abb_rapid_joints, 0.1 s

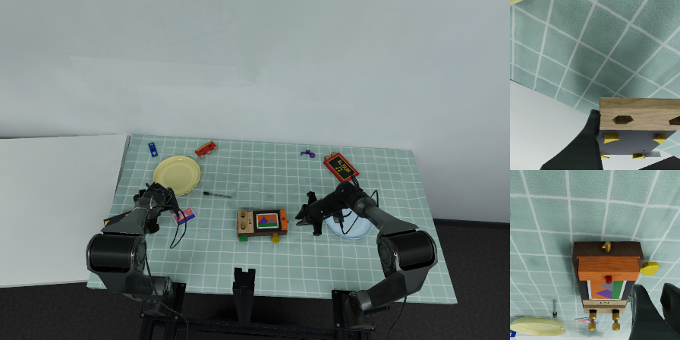R joints 14 93 -49 39 52 69, 247 -124 96, -6 49 -87, -99 -11 0, 16. L joints 1 84 -38 35 51 38, 226 399 87, 4 46 -89, -89 -39 -24, 80. Camera -141 30 1025, 53 1 -85, 6 -100 3
T_ROB_R: MoveAbsJ [14.3,92.8,-48.6,39.5,51.7,68.9], vmax, fine, tool0;
T_ROB_R: g_MoveTo 15.6;
T_ROB_L: MoveAbsJ [1.0,84.0,-38.1,35.3,50.6,37.7], vmax, fine, tool0;
T_ROB_L: g_MoveTo 79.5;

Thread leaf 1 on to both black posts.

T_ROB_R: g_MoveTo 15.8;
T_ROB_L: MoveAbsJ [-0.9,81.6,-42.6,29.7,53.3,29.2], vmax, fine, tool0;
T_ROB_L: g_MoveTo 68.4;
